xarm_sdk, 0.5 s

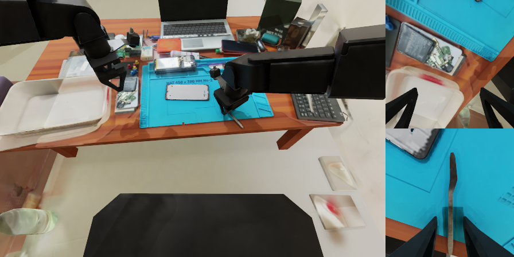R 561 -91 15, -1 0 -100, 55 -84 -1, 35. L 590 258 125, 1 1 -100, -82 -57 -1, 85. Base. Camera 218 27 484, 50 0 -87, 0 -100 0
right.set_servo_cartesian([561.2, -91.0, 14.6, -179.6, 0.2, 33.0])
right.set_gripper_position(295)
left.set_servo_cartesian([589.6, 257.9, 125.5, -179.5, 0.2, -55.4])
left.set_gripper_position(724)
base.move(0.0, 0.0, 0.0)

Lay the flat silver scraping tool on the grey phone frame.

right.set_servo_cartesian([561.8, -91.8, 14.6, -179.9, 0.2, 32.9])
right.set_gripper_position(0)
left.set_servo_cartesian([589.6, 257.9, 125.4, -179.3, 0.2, -55.5])
left.set_gripper_position(738)
